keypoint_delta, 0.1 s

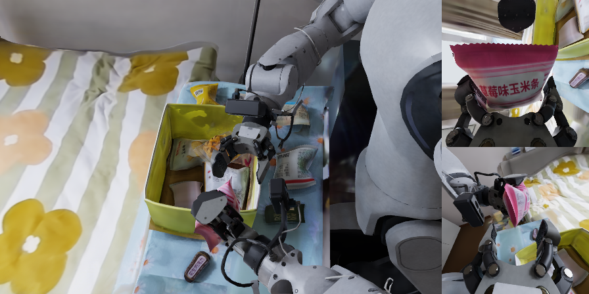R 29 660 468, -33 16 -93, -91 22 36, 87. L -23 676 396, -71 14 69, 26 96 7, 117. Camera 923, 0 77 63, 100 0 0

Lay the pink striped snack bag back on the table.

R491503474496501502504499498 L500500500499496500501504500
